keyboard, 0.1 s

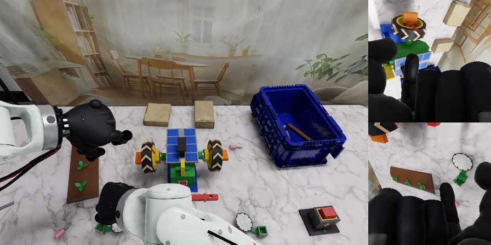R -144 569 216, 10 99 3, 82 -7 -56, 39, tips -23 -131 200, -10 -176 195, -30 -137 94, -13 -136 82, 2 -128 80. L -179 436 326, 1 100 3, 66 -2 75, 21, tips -30 152 184, -20 170 179, -29 139 86, -18 136 76, 1 130 70. Camera 715, 0 73 68, 100 0 0

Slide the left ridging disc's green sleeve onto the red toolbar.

R> a8 f8 s1 i3 q1 l1 z4 L> z4
